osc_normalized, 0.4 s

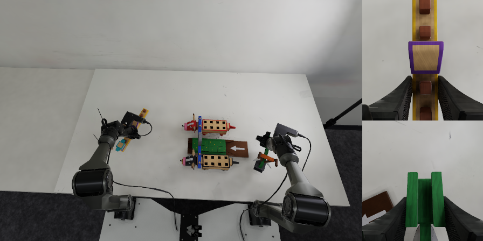R 292 -365 113, 37 -22 -91, -43 -90 4, 42. L 342 308 96, 40 -8 -91, -38 -92 -9, 31. Camera -81 34 996, 48 3 -88, 4 -100 -1

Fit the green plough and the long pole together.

[0.075, 0.265, 0.079, -0.052, -0.018, 0.443, 1.00, -0.084, -0.151, 0.163, 0.045, -0.081, -0.421, 1.00]
